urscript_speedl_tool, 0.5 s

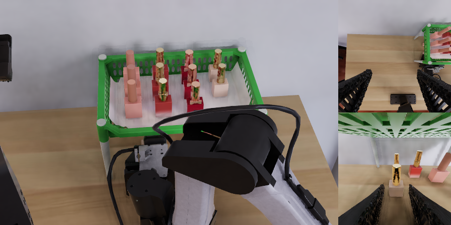R -41 711 589, -10 9 99, 99 0 10, 51. L -289 442 511, -2 88 47, 100 -2 9, 94. Camera 742, 0 71 70, 100 0 0

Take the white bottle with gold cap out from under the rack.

speedl(in_tool([0.000, 0.000, 0.001, 0.00, -0.01, -0.01]), a=5) # right
rq_move(193) # right
speedl(in_tool([0.000, 0.000, 0.000, 0.00, 0.00, 0.00]), a=5) # left
rq_move(0) # left
